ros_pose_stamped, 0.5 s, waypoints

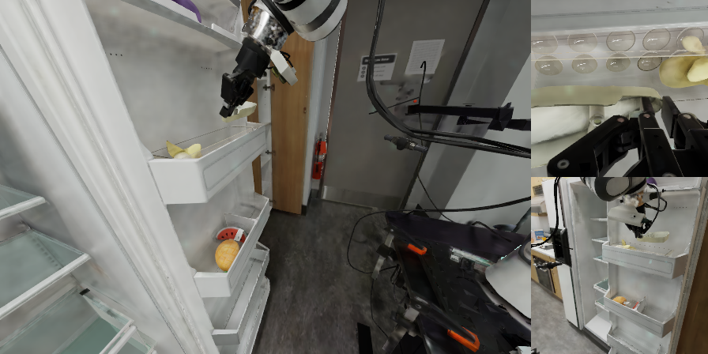R 694 -36 474, 54 18 -82, -9 98 16, 15. Camera 412 369 521, 35 -82 -45, -92 -38 -3
pose: {position: {x: 0.6945, y: -0.0361, z: 0.4744}, orientation: {x: -0.019, y: 0.955, z: 0.089, w: 0.282}}
gripper: {position: 0.0152}

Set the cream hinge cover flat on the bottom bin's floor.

pose: {position: {x: 0.6095, y: -0.0520, z: 0.4698}, orientation: {x: 0.041, y: 0.965, z: 0.031, w: 0.258}}
gripper: {position: 0.0001}
